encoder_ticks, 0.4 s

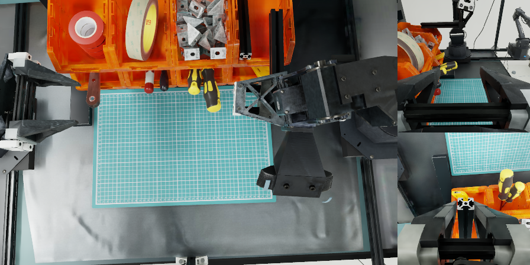R joints 12 -6 -3 -11 102 -74, -26 -155 312, 20 -2 -98, 10 100 0, 19. L joints -2 -53 68 -3 -14 1, -11 178 312, -4 -100 1, -100 4 2, 56. Camera -158 -29 810, 18 0 -98, -4 -100 -1
2186,1983,2010,1921,3206,1202,19,2023,1443,2818,2019,1886,2059,56

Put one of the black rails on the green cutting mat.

2395,2074,2005,1931,3164,1361,0,2023,1443,2818,2019,1886,2059,56
